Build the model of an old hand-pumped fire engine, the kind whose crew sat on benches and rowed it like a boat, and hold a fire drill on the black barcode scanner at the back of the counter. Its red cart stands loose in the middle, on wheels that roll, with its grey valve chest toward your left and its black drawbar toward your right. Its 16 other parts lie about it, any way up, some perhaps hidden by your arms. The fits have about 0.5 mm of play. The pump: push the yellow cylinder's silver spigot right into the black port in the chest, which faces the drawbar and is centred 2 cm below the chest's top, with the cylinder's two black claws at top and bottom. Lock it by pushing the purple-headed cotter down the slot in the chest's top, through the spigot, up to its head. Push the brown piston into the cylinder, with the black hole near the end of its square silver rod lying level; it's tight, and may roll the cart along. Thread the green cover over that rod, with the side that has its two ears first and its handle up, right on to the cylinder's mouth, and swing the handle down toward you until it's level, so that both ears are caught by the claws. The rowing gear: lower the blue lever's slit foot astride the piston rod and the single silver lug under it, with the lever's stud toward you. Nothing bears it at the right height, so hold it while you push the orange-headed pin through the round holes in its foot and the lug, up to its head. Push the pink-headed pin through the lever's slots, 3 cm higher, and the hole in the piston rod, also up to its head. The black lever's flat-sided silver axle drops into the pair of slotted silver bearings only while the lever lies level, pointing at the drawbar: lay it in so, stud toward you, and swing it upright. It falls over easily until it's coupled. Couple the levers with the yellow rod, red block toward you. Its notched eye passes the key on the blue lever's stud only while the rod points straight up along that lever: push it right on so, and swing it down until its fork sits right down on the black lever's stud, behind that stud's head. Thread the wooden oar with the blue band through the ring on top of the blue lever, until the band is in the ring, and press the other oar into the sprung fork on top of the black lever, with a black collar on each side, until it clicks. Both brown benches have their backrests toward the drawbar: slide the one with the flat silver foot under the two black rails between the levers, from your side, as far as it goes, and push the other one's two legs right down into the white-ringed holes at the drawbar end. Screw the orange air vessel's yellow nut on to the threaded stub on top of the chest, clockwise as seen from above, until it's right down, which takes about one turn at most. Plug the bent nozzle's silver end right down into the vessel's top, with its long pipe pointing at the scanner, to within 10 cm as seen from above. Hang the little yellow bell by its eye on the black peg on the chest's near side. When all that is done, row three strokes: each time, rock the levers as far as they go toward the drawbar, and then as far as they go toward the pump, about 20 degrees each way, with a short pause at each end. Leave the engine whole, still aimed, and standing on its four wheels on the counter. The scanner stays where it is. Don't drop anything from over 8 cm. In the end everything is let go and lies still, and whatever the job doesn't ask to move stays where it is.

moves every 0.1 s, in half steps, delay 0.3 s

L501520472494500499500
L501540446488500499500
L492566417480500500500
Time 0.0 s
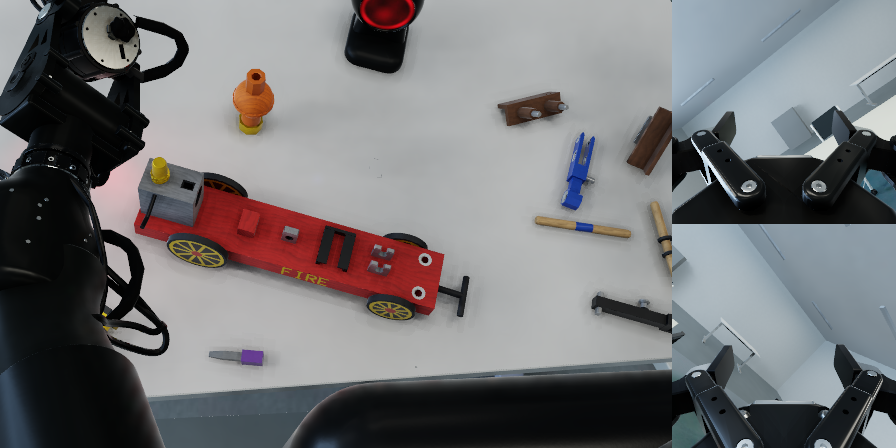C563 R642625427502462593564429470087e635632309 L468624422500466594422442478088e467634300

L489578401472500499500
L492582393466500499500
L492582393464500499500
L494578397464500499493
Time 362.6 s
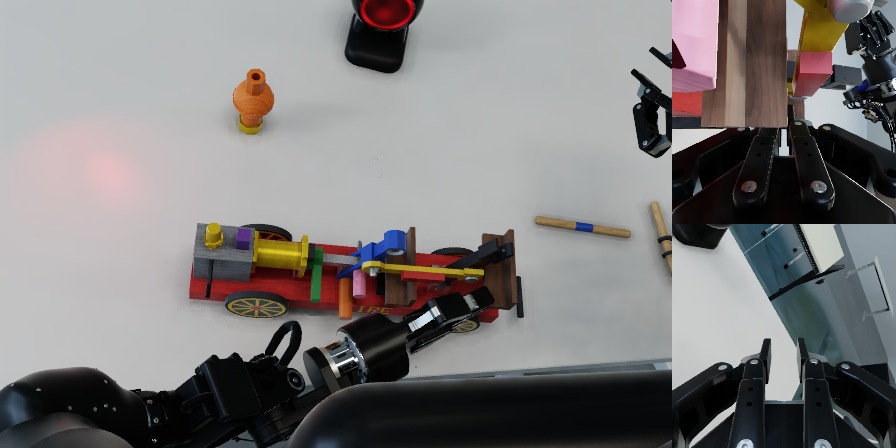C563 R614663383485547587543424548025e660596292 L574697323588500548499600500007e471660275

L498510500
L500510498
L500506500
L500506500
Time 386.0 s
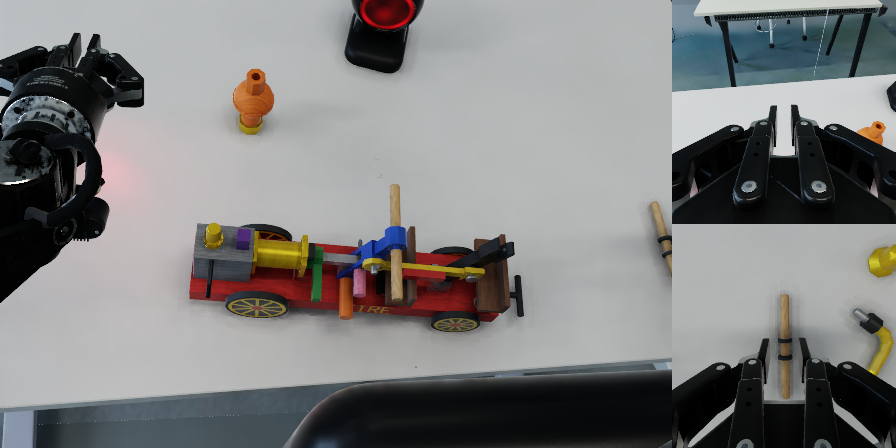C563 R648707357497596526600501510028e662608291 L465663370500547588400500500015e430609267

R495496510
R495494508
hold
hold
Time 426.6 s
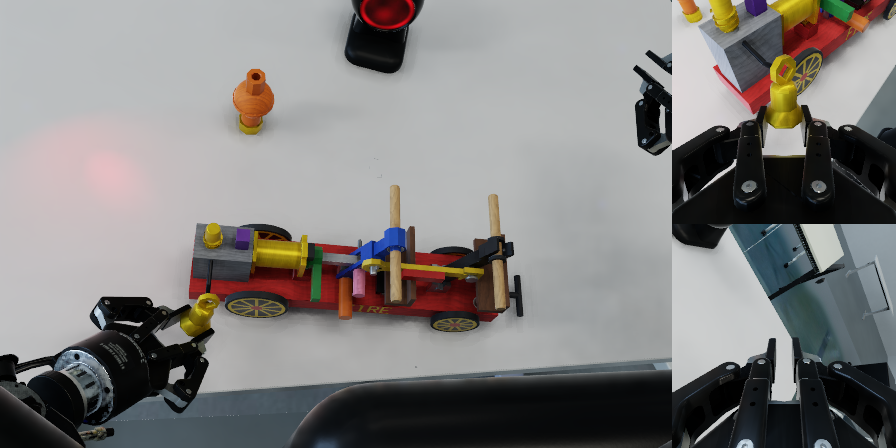C563 R614663383485547587543424548016e660597292 L495707314553563557428498570033e438609283

L503500512
L503500514
L502502518e498502498
L502500518e498502498
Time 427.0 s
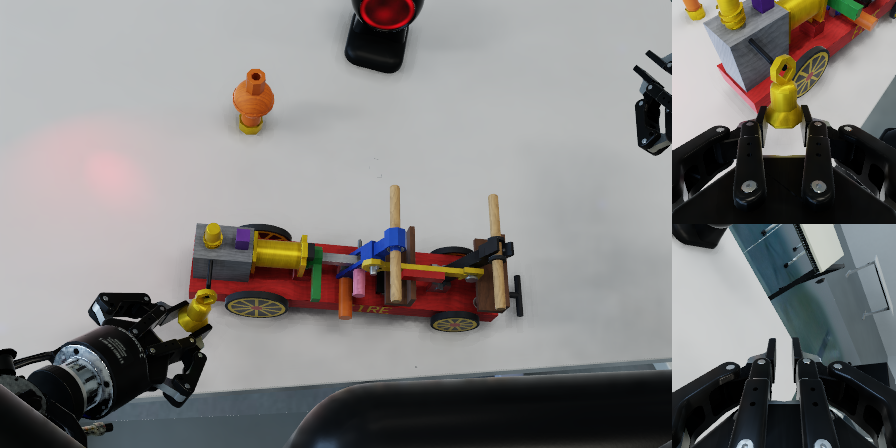C563 R614663383485547587543424548016e660597292 L495707315553563557428498569033e438609284

L501502514
L499504514
L503502514
L503500512
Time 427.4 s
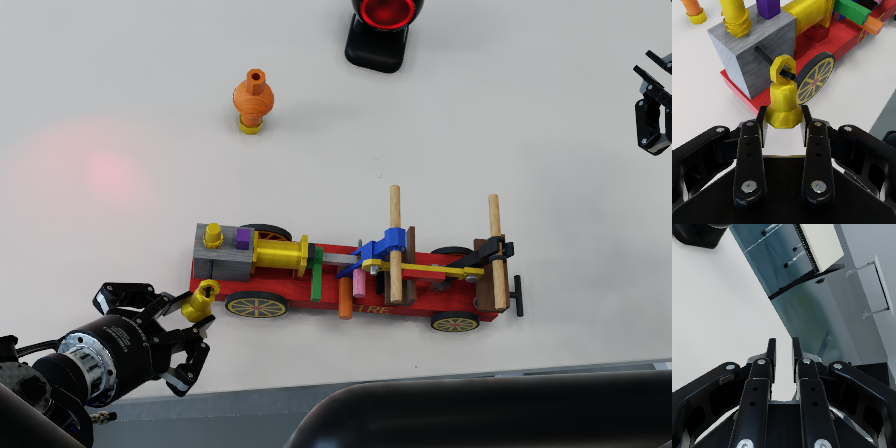C563 R614663383485547587543424548016e660597292 L495708318553563557428498570033e438610284

L503500508
L500500500
hold
hold
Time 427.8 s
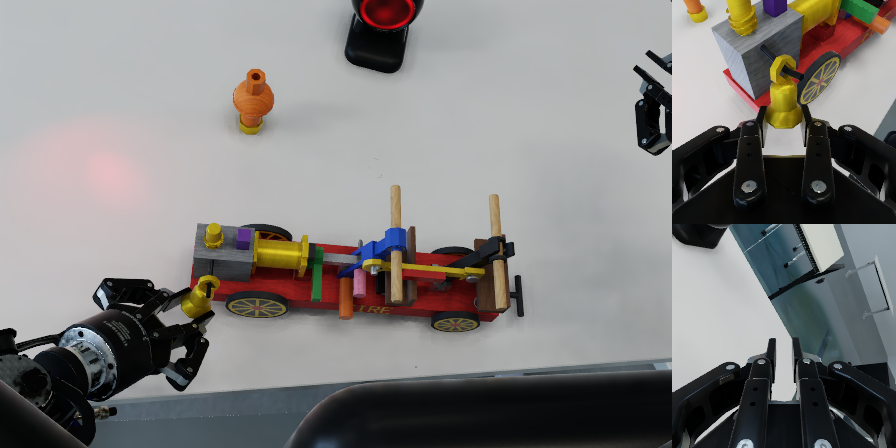C563 R614663383485547587543424548016e660597292 L495709320553563557428498570033e439610284

hold
hold
L500502502
L500504502
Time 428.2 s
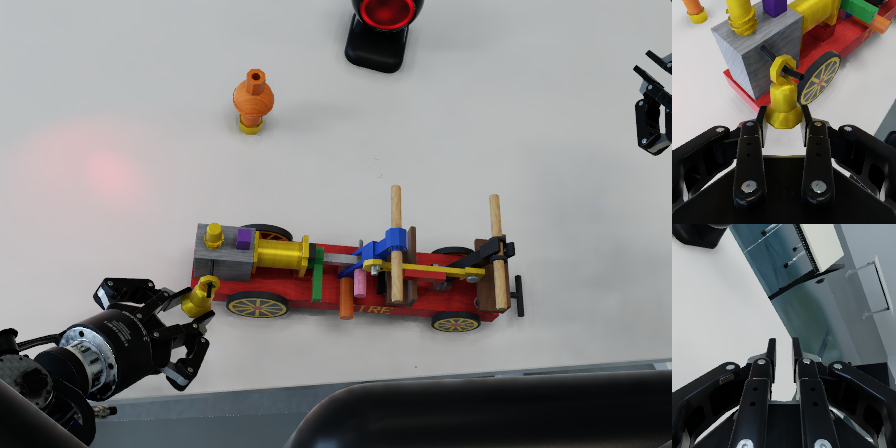C563 R614663383485547587543424548016e660597292 L495709320553563557428498570033e439610284

L500504502498500500515
L500502500498500500515
L500502502500500502513
hold
hold
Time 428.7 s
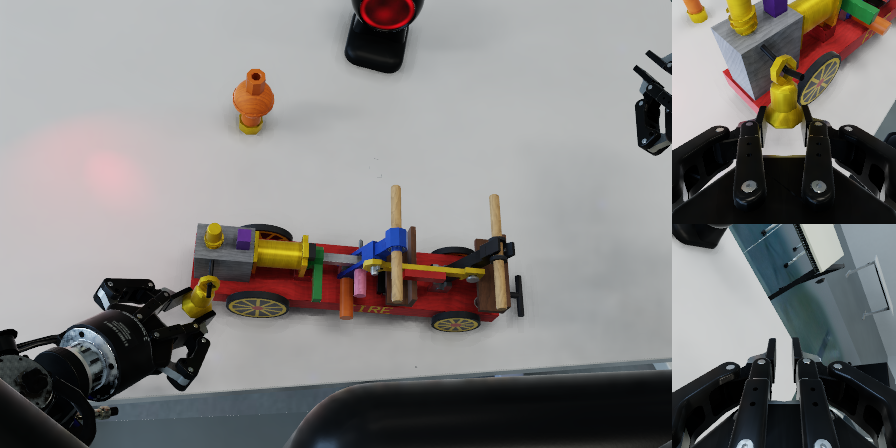C563 R614663383485547587543424548016e660597292 L495709320553563557428499569039e439610285

hold
hold
hold
hold
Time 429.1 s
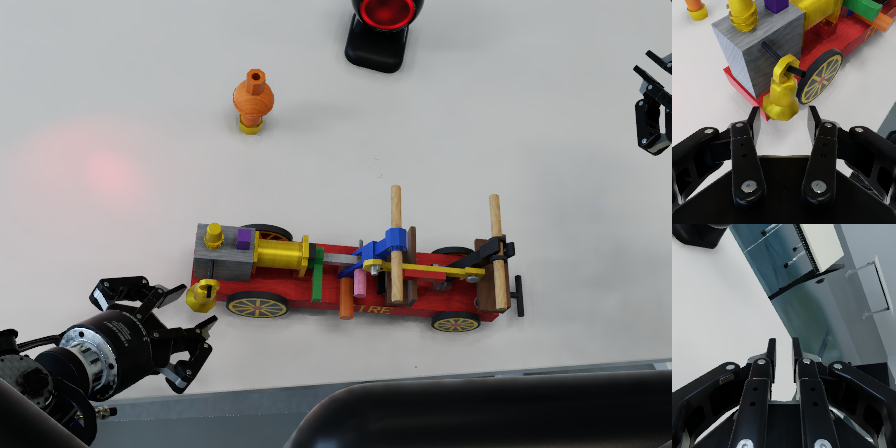C563 R614663383485547587543424548016e660597292 L495709320553563557428498569047e439611285

hold
hold
L489478489
L478456478
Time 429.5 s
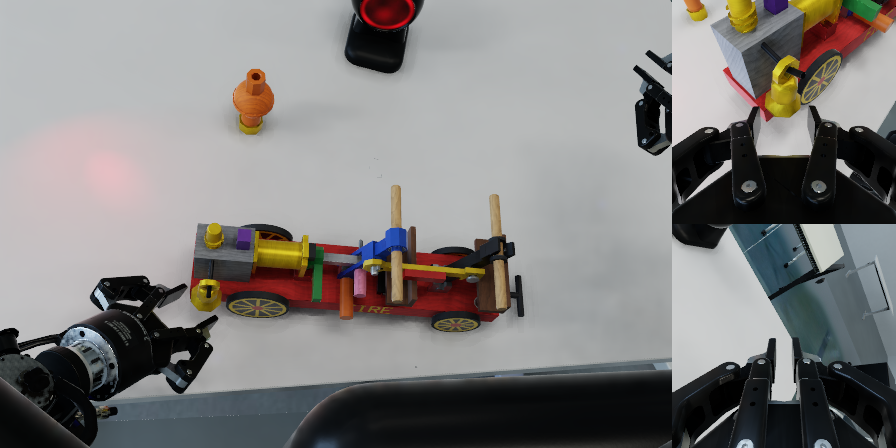C563 R614663383485547587543424548016e660597292 L495709320553563557428498569047e439610284

L469436483504502504500
L473424493507506509500
L483418512514512519500
L492418525520518526500
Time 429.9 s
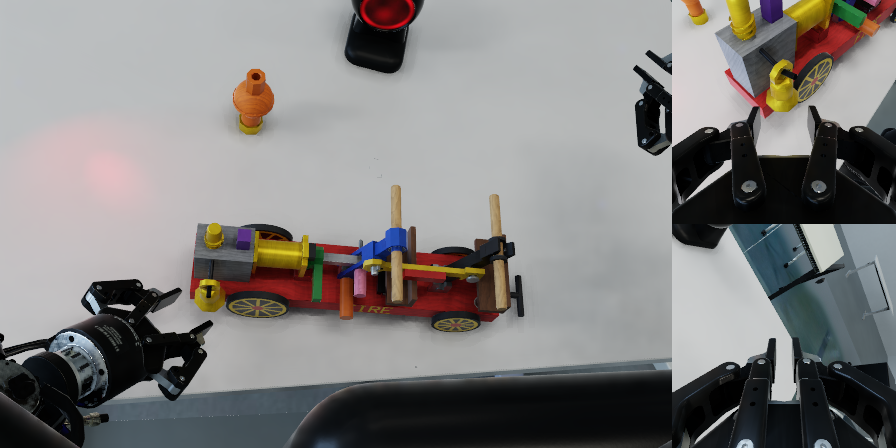C563 R614663383485547587543424548016e660597292 L493704316553564556429498571047e436605281

L502410540527528535500
L506406547530534543500
L510408559532540545500
L514416566532544547500
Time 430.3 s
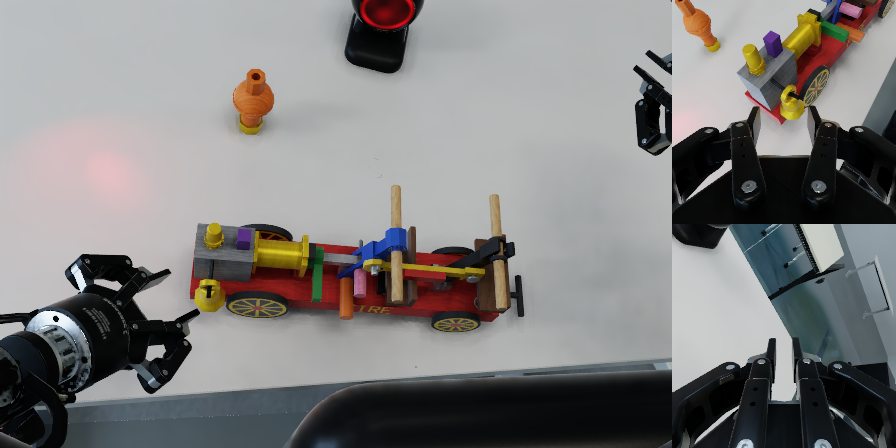C563 R614663383485547587543424548016e660597292 L491690317550568555441481578047e433591271

L517432572531546549500e537444532
L523444575529550551500e553438557
L521464576525552557500
L520472580523552556500
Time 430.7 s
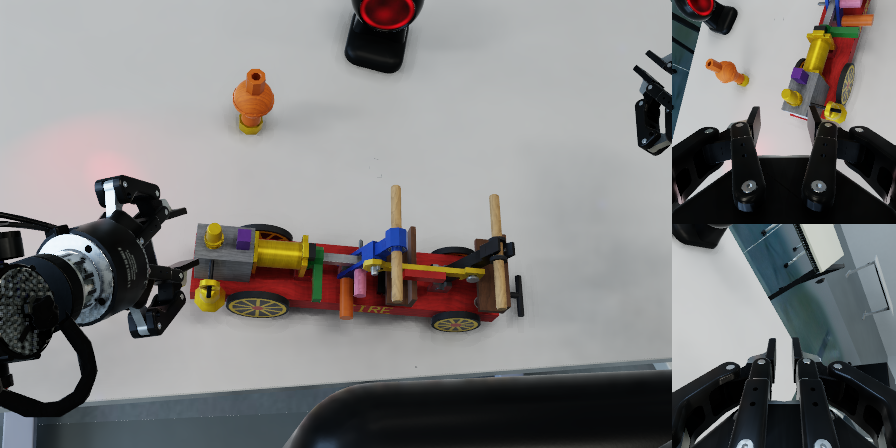C563 R614663383485547587543424548016e660597292 L492674327542572555477450583047e436580266

L521486578521554554496
L521494578519554554500
L521502576515554554500
L523506579513556553500
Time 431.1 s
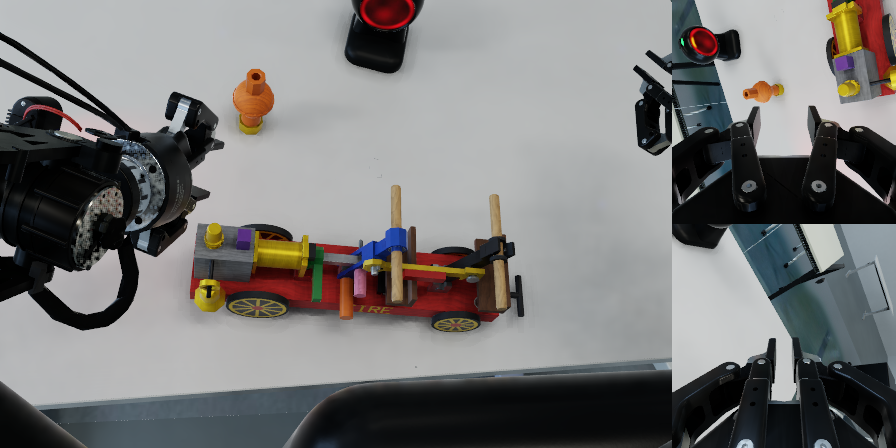C563 R614663383485547587543424548016e660597292 L496668341534577554522437575047e446570277

L522514580511554553500
L523520579509554551500
L523536577507554549500
L519546576505552549500
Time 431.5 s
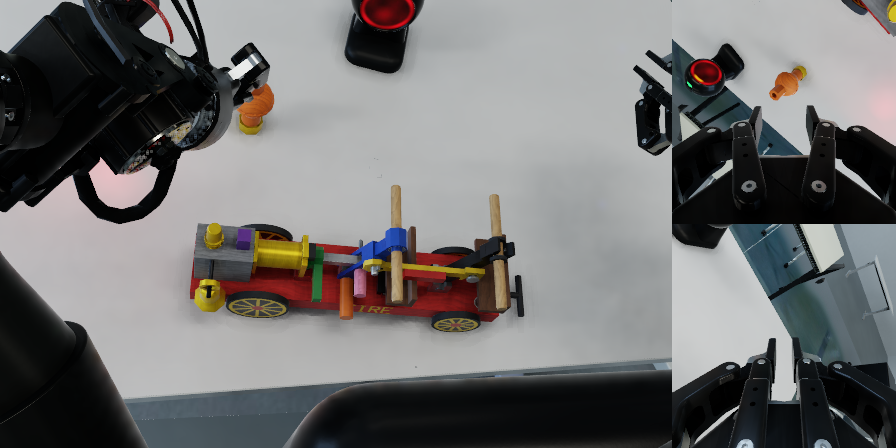C563 R614663383485547587543424548016e660597292 L500667359523582553575450544044e465566291

L516566564502548544500
L517576556500542538500
L514580542499532528500
L513574535498524520500
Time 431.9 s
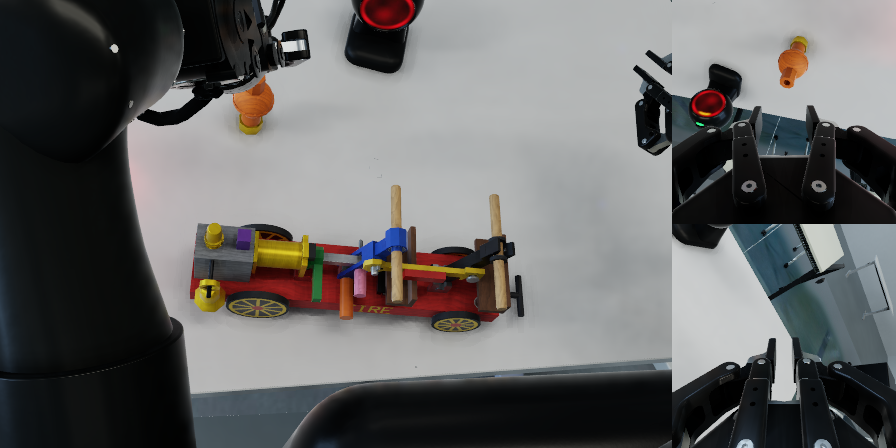C563 R614663383485547587543424548016e660597292 L504672376514585551598480507044e482573302

L506566525497512510500
L504558516
L502538504e487538509
L500518498e485518505
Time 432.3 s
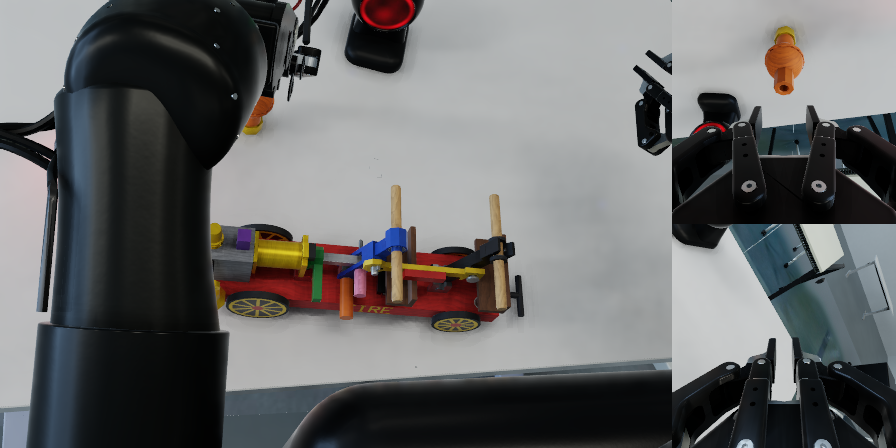C563 R614663383485547587543424548016e660597292 L506685386508587549599499486044e491586309

L494506499
L492504499
L494504497
L494504497
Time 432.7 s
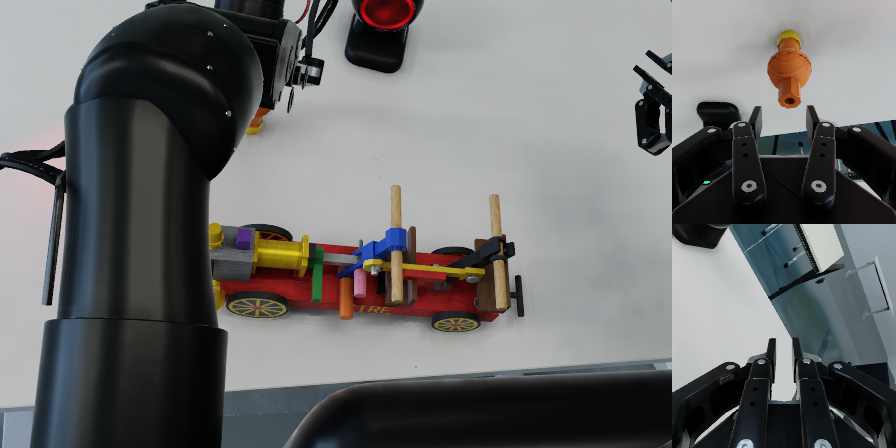C563 R614663383485547587543424548016e660597292 L508691387509587549599499484044e490593311

L496504498
hold
hold
hold
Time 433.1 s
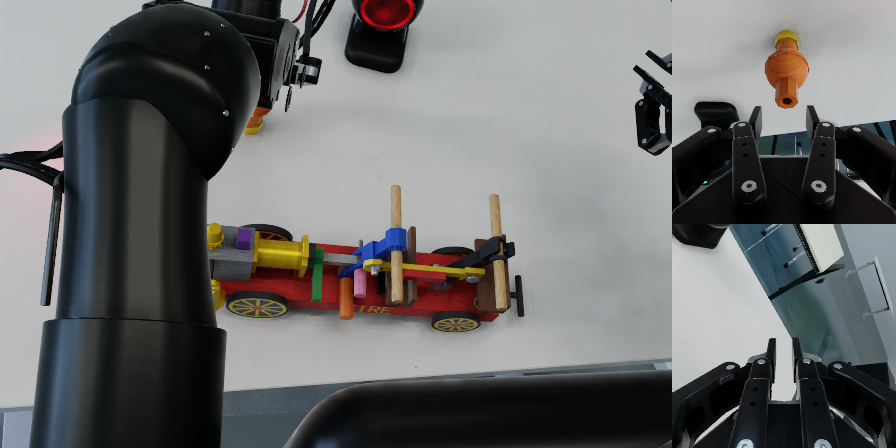C563 R614663383485547587543424548016e660597292 L507691387508587549599499485044e490593311

hold
L499514506
L501528514500502502500
L505534515
L509534513
L507526511e492538503
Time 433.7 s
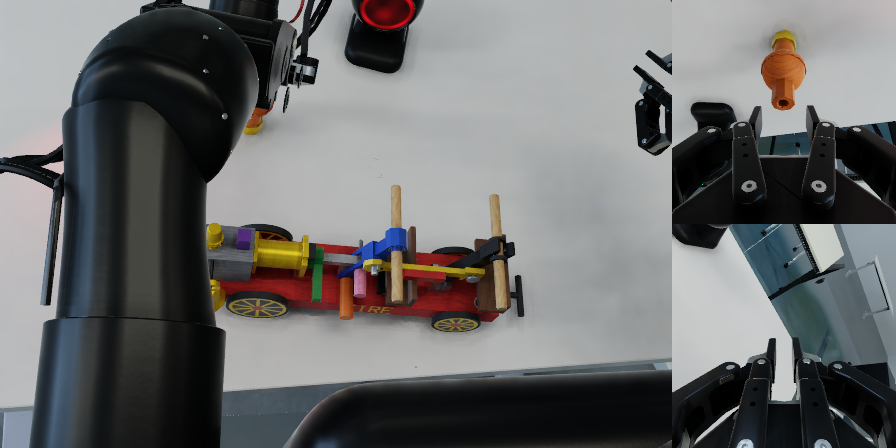C563 R614663383485547587543424548016e660597292 L506692388508587549599499485044e490595311

L505520507e488530501
L500510502500498498460
L498502502500498500460
L502498502500500500469
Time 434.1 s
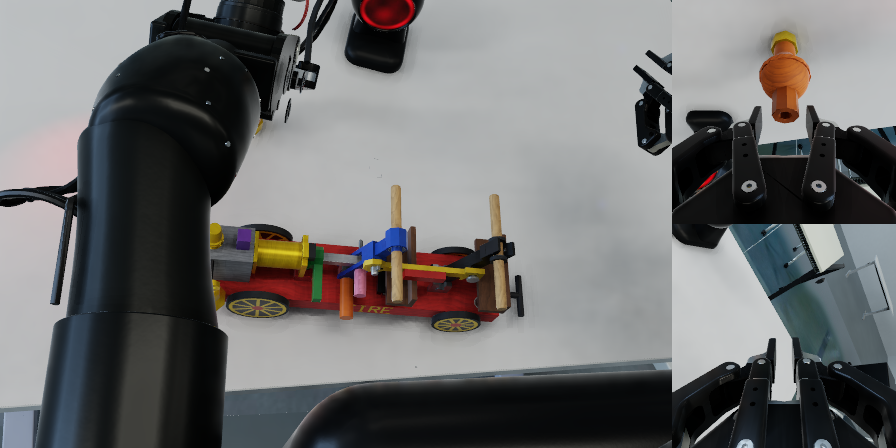C563 R614663383485547587543424548016e660597292 L507698391508587548599500484044e491603312

L502498500500500500476
L502500500502500500476
L504500500502500498476
L504488500
